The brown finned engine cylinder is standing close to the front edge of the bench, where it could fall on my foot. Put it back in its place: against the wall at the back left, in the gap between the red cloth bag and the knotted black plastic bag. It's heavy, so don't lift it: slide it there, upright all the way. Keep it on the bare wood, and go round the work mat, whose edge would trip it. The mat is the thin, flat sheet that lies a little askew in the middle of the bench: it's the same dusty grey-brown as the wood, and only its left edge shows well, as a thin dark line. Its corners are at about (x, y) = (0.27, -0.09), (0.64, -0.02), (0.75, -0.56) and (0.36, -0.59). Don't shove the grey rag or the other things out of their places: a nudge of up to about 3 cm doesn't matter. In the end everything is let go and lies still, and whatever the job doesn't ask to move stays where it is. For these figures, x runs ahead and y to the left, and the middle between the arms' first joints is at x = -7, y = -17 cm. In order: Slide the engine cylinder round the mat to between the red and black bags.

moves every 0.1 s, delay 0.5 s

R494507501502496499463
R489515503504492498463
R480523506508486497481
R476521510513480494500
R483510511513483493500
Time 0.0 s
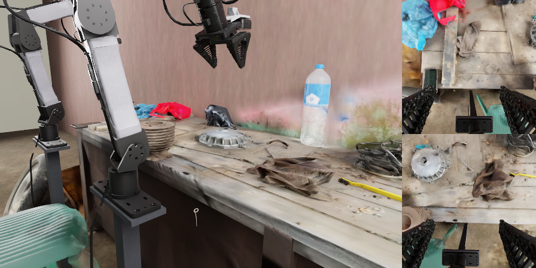C514 R519502432533589532567502426094 L400501561535588531566500425094

R484510515514481492500
R484513518515479491500
R485512515513482493500
R482512515514480492500
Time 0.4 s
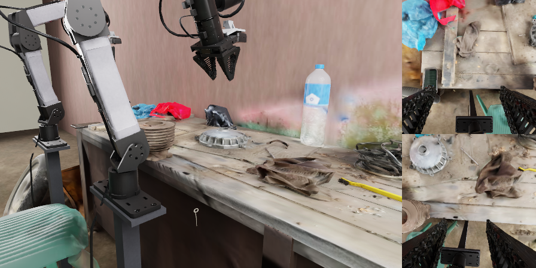C514 R513512431527589536573505432058 L400501561535588531566500425094

R482512518516478491500
R483511515514481493500
R481512516515480493500
R480512519516478492500
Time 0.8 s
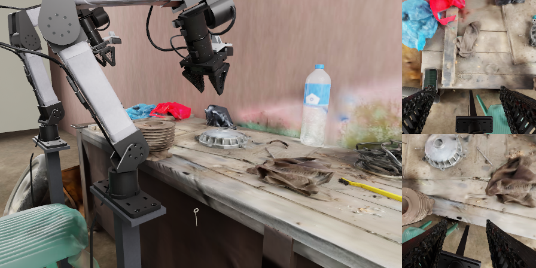C514 R507521433522585547583509444058 L400501561535588531566500425094

R482511516514481493500
R480512517515480493500
R479512518517478492500
R481510516515481493500
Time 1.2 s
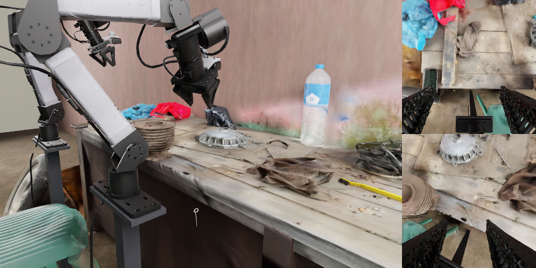C514 R501528435517580558591511459058 L400501561535588531566500425094

R480511517515480493500
R479511519517479492500
R481509517515481493500
R478511518516480493500
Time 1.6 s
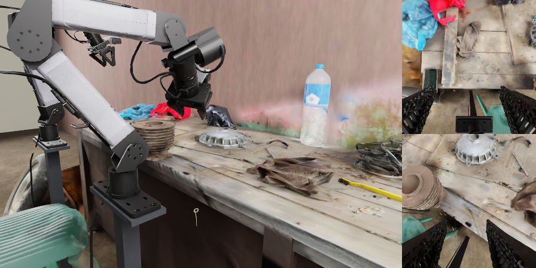C514 R495537438508574567596512476058 L400501561535588531566500425094

R477511522518477492500
R478509519515480493500
R477511520516479494500
R478511523517478493500
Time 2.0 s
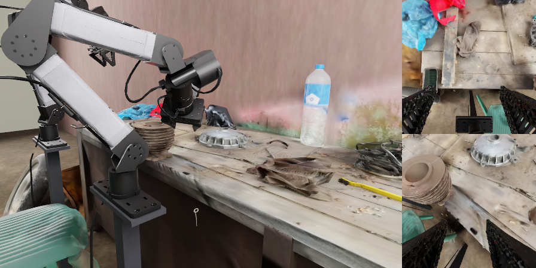C514 R489546440498568574599512492058 L400501561535588531566500425094

R480510520515481495500
R482509521515482495500
R486504522516483494500
R485504522516483494500
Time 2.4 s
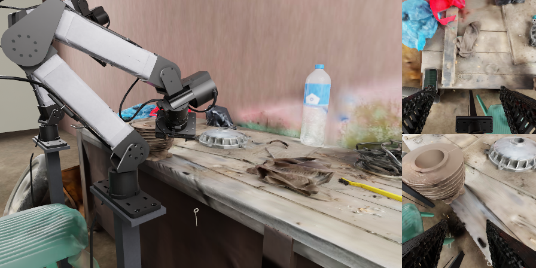C514 R483552444489561579599506509058 L400501561535588531566500425094

R487501518514486495500
R490498517514488495500
R492494516513489496500
R491496514512489498500
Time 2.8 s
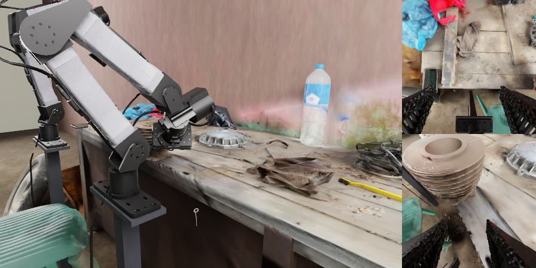C514 R477560448477555580597503526058 L400501561535588531566500425094

R490495513511490498500
R490495511510491498500
R489495510509491499500
R490496510508491500500
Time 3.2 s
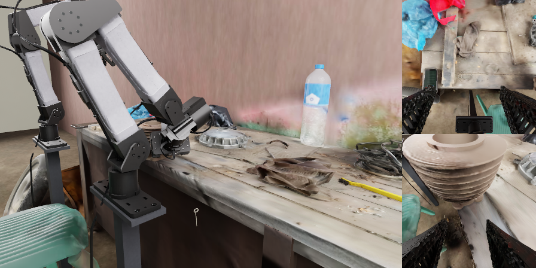C514 R474565452470551581594499535058 L400501561535588531566500425094

R490496508507492501500
R491494506507493501500
R492492505507495500500
R492492503506495501500
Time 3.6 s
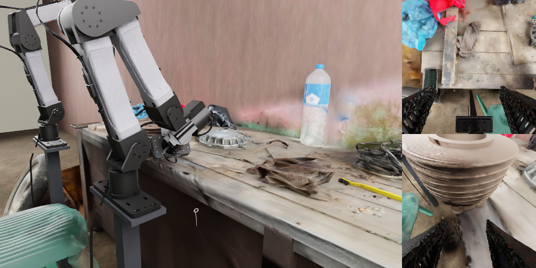C514 R473566455467548581591495540058 L400501561535588531566500425094

R491493502504495502500
R491493501504495503500
R491493501504496503500
R493494501503496502500
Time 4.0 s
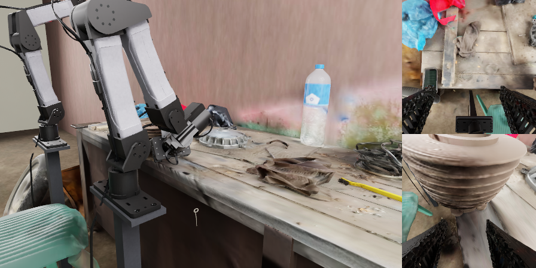C514 R473567456465546581590493543058 L400501561535588531566500425094

R495496501502497502500
R497498500
hold
hold
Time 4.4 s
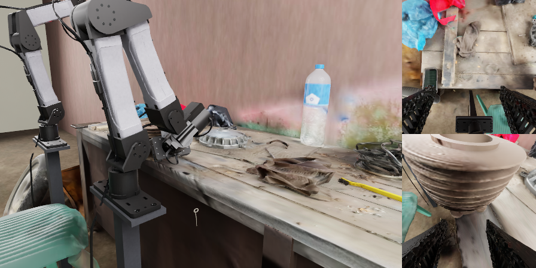C514 R472566457463544582589492544058 L400501561535588531566500425094

hold
hold
R498501503
R496501505499501499500
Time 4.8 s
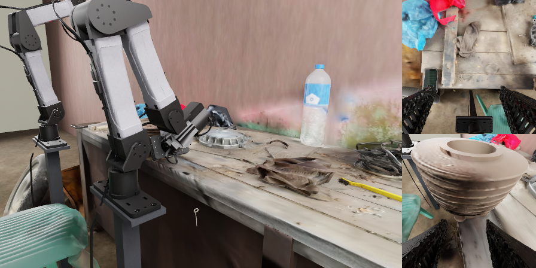C514 R471565457461542582588493546058 L400501561535588531566500425094

R495501508499502499500
R498502508498505499500
R498496510502503498500
R496489511505499498500
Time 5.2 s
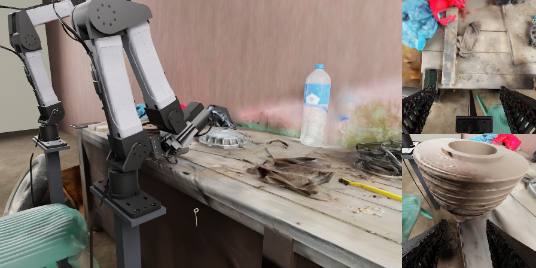C514 R470565457460542582588493547058 L400501561535588531566500425094

R494482514510496498500
R492475517514493497500
R490471522517490497500
R487467526519488496500
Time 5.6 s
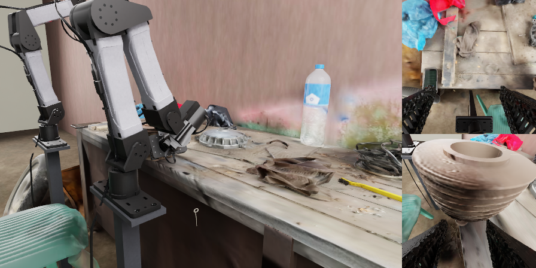C514 R469565459461543582588492546058 L400501561535588531566500425094

R485464532521487496500
R483462536522488497500
R483460539523488497500
R484458541524489498500
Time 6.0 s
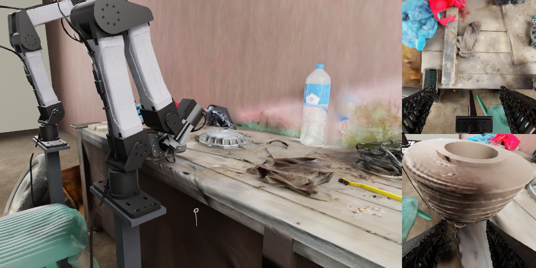C514 R469565461462542582589491545058 L400501561535588531566500425094

R485457541523490498500
R486457542523492498500
R487456542523493498500
R488457542523494499500
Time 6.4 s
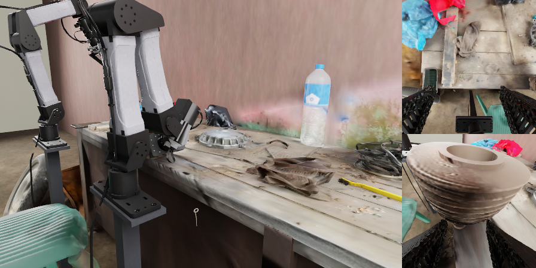C514 R466564467458537583586489549058 L400501561535588531566500425094

R488457542523495499500 L500503495501500499460
R488457542523495499500 L501505491502499498460
R489457541522496499500 L502512478504498496474
R489457541522497499500 L502512469508497493494
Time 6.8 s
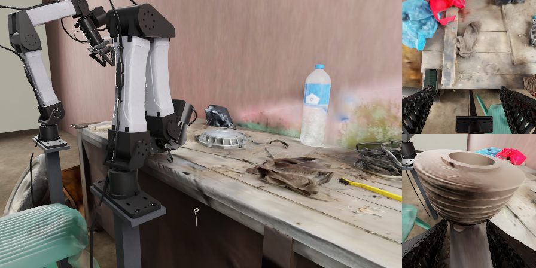C514 R461563474452531582584490553058 L400501561535588531566500425094

R493459534520499499500 L501506475508496493500
R494460532520500499500 L501505479509494491500
R494460532519500498500 L504509481510492490500
R493461534519500498500 L505519473509492491500
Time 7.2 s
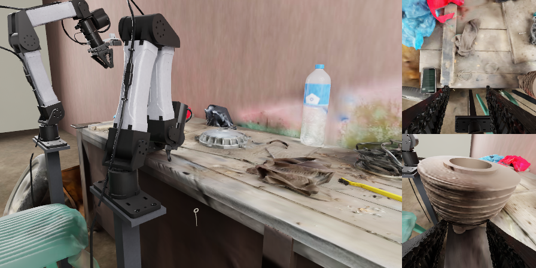C514 R457563481447525581582491556058 L400504558535589529565499424052

R492461536518500498500 L504517472510491489500
R492462536517500498500 L504513476511488487500
R492463536516500498500 L504515479511487487500
R495464531516501498500 L502507492509486489500
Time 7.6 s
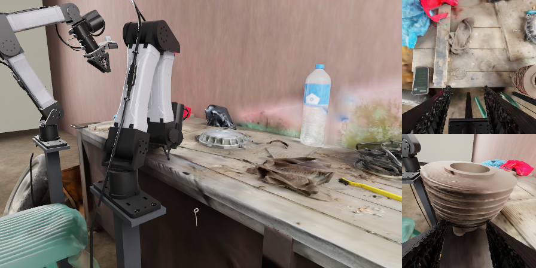C514 R454562485445522581581493558058 L401510547540585534564501423049

R495465531515501498500 L501508494509484488500
R494466531515501498500 L502510492509484487500
R493466534515501499500 L503517481510487487500
R494467531515501499500 L500509492508486488500
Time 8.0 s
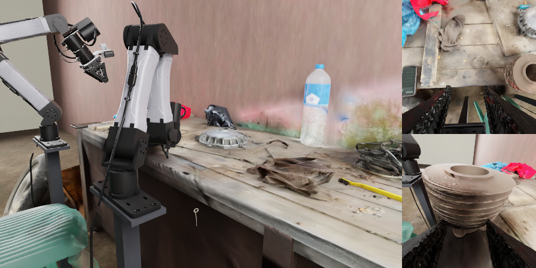C514 R452561490443520580580493559058 L403519532546580539561503421049

R493467531514502499500 L500509496508484487500
R493468531513502499500 L500513495509484487500
R491469533513502499500 L501524485511487490500
R493469531513502499500 L499517494509488492500
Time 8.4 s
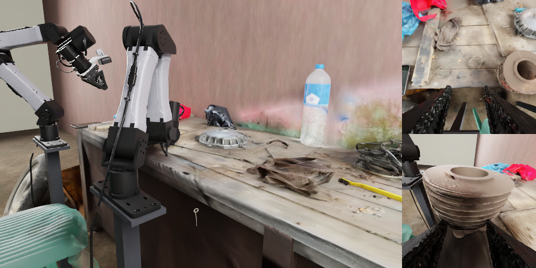C514 R450561494441519579579493561058 L405525523550574545563505422049

R493469531513502499500 L499515497509487490500
R492470531513502499500 L500515496510488488500
R490470533513502499500 L503522488512491488500
R492470531513502499500 L501515495511492491500
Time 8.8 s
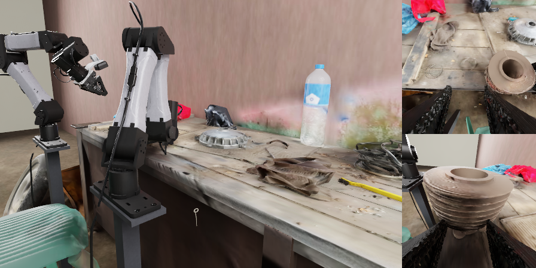C514 R448560497440519578578493562058 L407531516555566551567502426049

R491471530512502499500 L503515497510492489500
R490472530511502499500 L508514494508494485500
R489472532511502499500 L511524489511495487500
R490473529511502499500 L508516494509496489500
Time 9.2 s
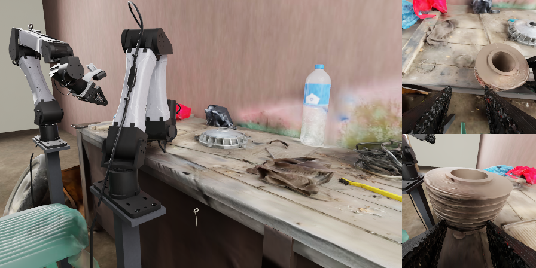C514 R445560501439518577577493563058 L409539509554560559572503431049

R489473529511502500500 L512515496508497487500
R488473530511502500500 L515517497509498486500
R487474532511501500500 L518526496512498488500
R495483519507503500500 L519525501512498488500
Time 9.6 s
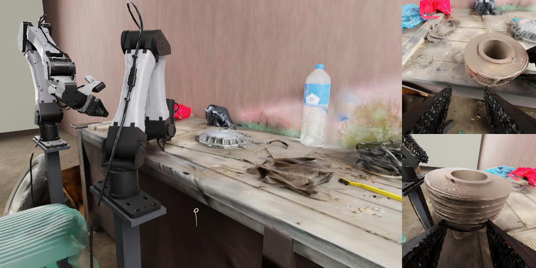C514 R443560504437518576576493564058 L410549505552553567576506436049

R505493505503505500500 L522519506510499487500
R513500494500506500500 L524511508508500487500
R518495488498507500500 L519503510508500490500
R522489485498507500500 L512498509509502494500
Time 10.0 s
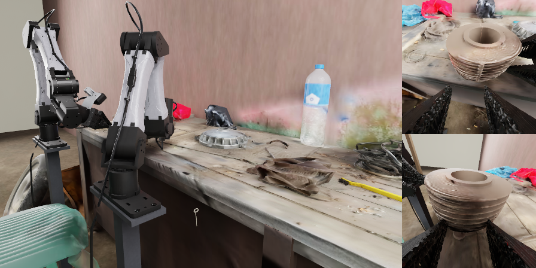C514 R441559508436518575575493566058 L414558503553544573580504440049

R523479488499507500500 L506495509509503498500
R522475492501506499500 L503494510510502500500
R518481492500505499500 L501493511510502501500
R515488492499504499500 L501493510510502502500
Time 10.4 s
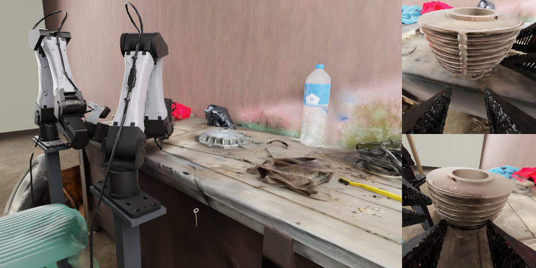C514 R440562506436520574575496566058 L420567503554537576582497443049

R514492492498504500500 L499493510511502502500
R514491494499505499500 L499492510510501502500
R514490494499505499500 L499492510510501502500
R515488494500505499500 L499493510510501502500
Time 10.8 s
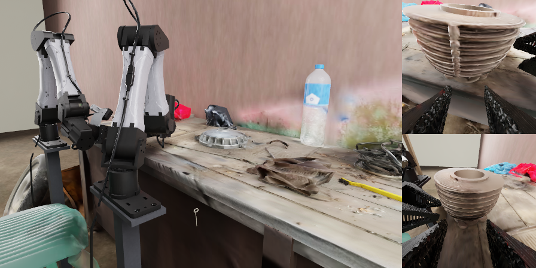C514 R444557503438521576577497564058 L422567503556535575581493442049

R514489496501504499500 L498493510510501502500
R512492498501504499500 L497493509510502502500
R510493499501504499500 L497493510511501503500
R509493500502504499500 L496493510511501503500
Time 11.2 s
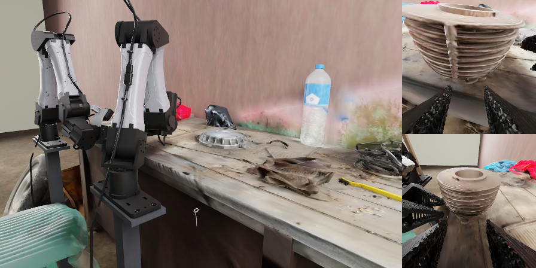C514 R446556500438524575577500564058 L423567504556534575581493442049

R509492500503504499500 L497494508509501503500
R509491500503504498500 L497495506507501503500
R508491501503504498500 L497497505505501503500
R507492503503503498500 L497498503503500503500
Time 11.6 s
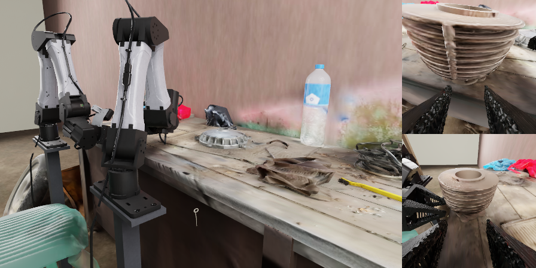C514 R447556499439525575578502563058 L423567504557533575581493442049

R505498503501503499500 L498499502
R504502502
R503502502
R502502502
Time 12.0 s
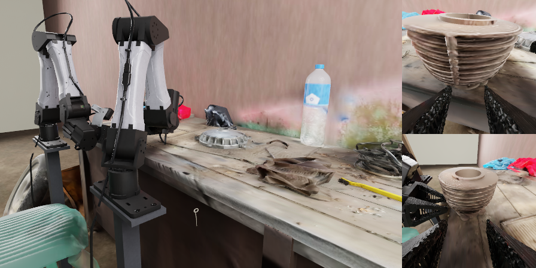C514 R448554498439524576578501562058 L423566506557529577581498441049

R501501501 L501501498
hold
hold
L501501498
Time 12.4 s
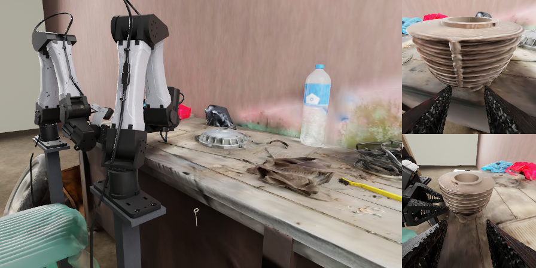C514 R449553499440524577579500562058 L422566507557528578581501441049

L501501498
L501500498
L504501503498501499500
L506503508
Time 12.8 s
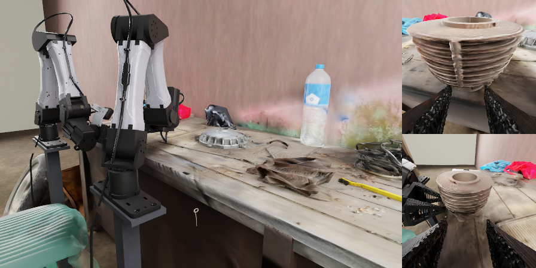C514 R449553499441524577580499561058 L422566507557528578581502441049

L506498511500501497500
L507490510503501495500
L508483513506499493500
L509477516508498490500
L512473521508496487500
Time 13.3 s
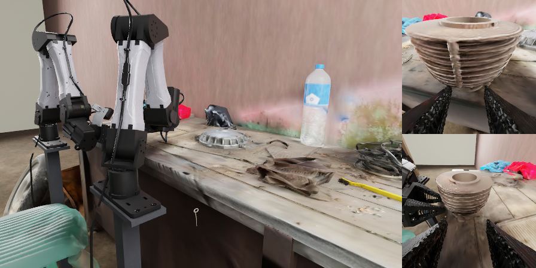C514 R449553499441524577580499561058 L422567507556529577580502441049

L513469524509494485500
L516467529508491483500
L517465533508489481500
L518465535506488480500
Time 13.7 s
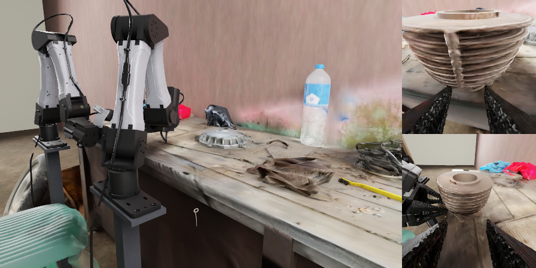C514 R449553499441524577580499561058 L423568509558530576579505439049

L518464535505487479500
L519464534503488479500
L520465532502488479500
L521465532500490479500
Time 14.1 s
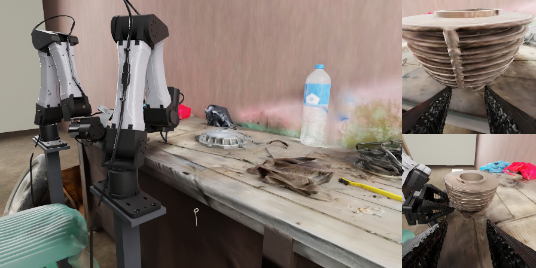C514 R449553499441524577580499561058 L426568514557529577579505439050

L522464532499491478500
L523462531499493477500
L524461531499495476500
L525459530499497476500
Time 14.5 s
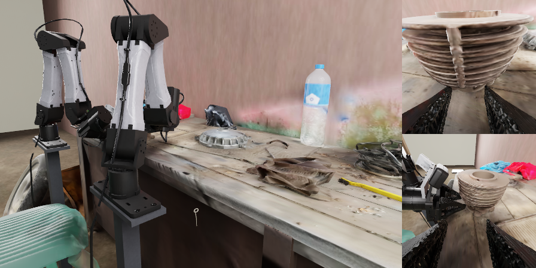C514 R449553499441524577580499561058 L430568521556527579581504441050

L526456531500498475500
L527453530501499474500
L530451530501499473500
L532447530502501471500
